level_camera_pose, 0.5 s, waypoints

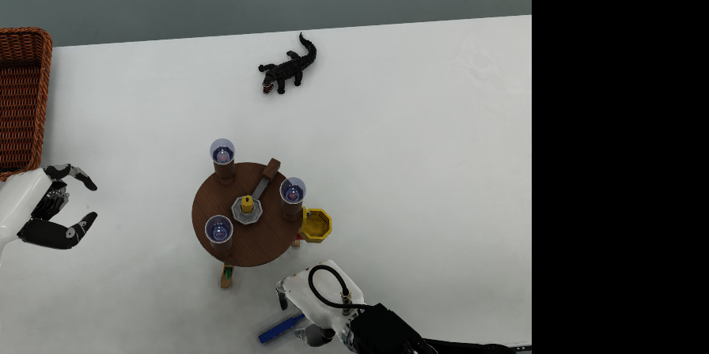R 36 882 136, -60 74 -32, -47 0 88, 31, tips -66 115 168, -74 170 184, -68 118 134, -87 121 123, -107 124 112. L -229 749 267, 87 45 18, -7 -24 97, 29, tips 29 115 189, 31 179 200, 38 127 148, 59 132 142, 80 136 135. Camera 931, 0 93 38, 100 0 0
R509721284440574468453500588031t500500500i500500500m500500500r500500500l500500500 L443687317587545518493476597029t500500500i500500500m500500500r500500500l500500500

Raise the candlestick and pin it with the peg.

R507731283440574468453500588028t500499500 L443687317587545518493476597034t500501500
